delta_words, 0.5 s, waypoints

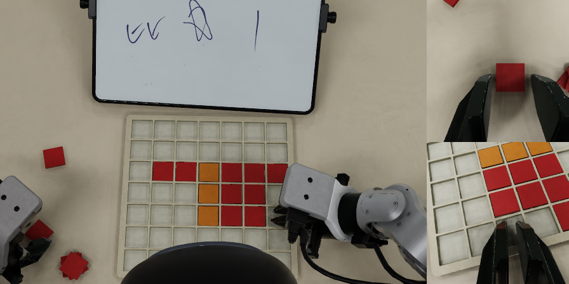R 97 850 261, -69 70 19, 26 -1 97, 8. L -204 851 237, 37 82 44, 77 -1 -64, 33. Camera 864, 2 92 39, 100 -2 0

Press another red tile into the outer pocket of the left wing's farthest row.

R right 1 down 3 near 3 tipnear 1 tipright 1 close 1 L left 1 down 2 near 1 tipaway 0 close 21
